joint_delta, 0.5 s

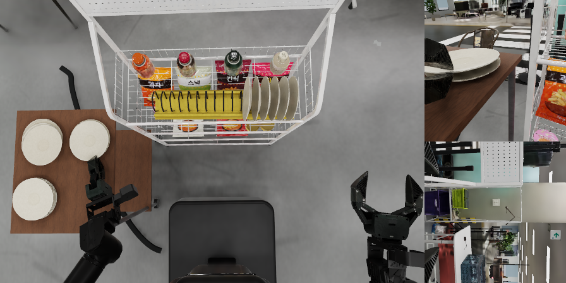R joints 85 -25 -43 -152 -48 -15 -10, 319 -410 365, 100 -10 -1, -10 -100 0, 94. L joints 42 47 -9 -120 -34 46 8, 358 460 24, 82 33 -46, -43 -18 -89, 4. Camera 313 -10 1097, 10 3 -99, -1 -100 -4

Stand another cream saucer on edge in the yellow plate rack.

L702508551278431608505496
